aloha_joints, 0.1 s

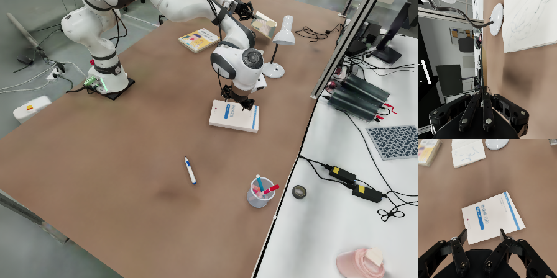R joints -5 37 8 -90 16 117 -96, 654 -433 124, -15 32 -93, 99 3 -15, 84. L joints -56 6 10 -160 118 117 -74, 442 344 148, 93 17 -34, -34 -4 -94, 6. Camera 861 -1163 862, -24 54 -80, 88 47 6
[-0.977, 0.108, 0.174, -2.786, 2.066, 2.049, -1.297, 0.07, -0.093, 0.650, 0.140, -1.576, 0.276, 2.039, -1.675, 0.95]

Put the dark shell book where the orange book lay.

[-0.896, 0.133, 0.240, -2.777, 2.196, 2.121, -1.354, 0.00, -0.046, 0.690, 0.090, -1.579, 0.115, 2.159, -1.754, 0.95]
